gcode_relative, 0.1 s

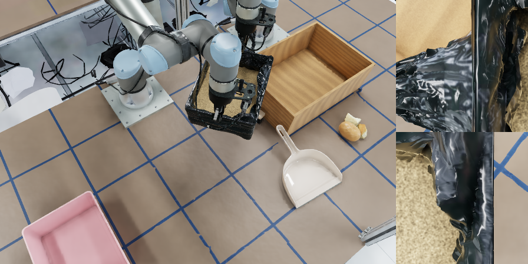R 449 -256 272, 0 1 -100, 60 -80 -1, 7. L 257 -3 273, 1 0 -100, 60 -80 0, 6. Camera 872 -635 1098, -43 30 -85, 57 82 0

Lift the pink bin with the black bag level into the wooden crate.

T1 G91 G1 X-0.9 Y4.1 Z0.1 A0.0 B0.0 C-0.5 S0.1
T2 G91 G1 X1.4 Y5.6 Z0.2 A0.1 B0.1 C-0.5 S0.0
